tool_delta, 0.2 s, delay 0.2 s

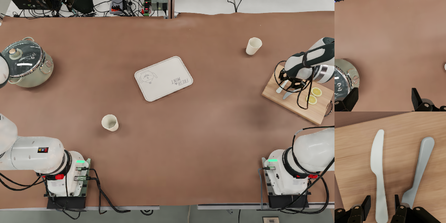R 651 997 548, 0 100 0, 71 0 -70, 44. L -476 651 746, -4 100 2, 98 4 -19, 89. Camera 1040, -1 93 37, 100 1 0

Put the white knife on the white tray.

R507496511500500498499
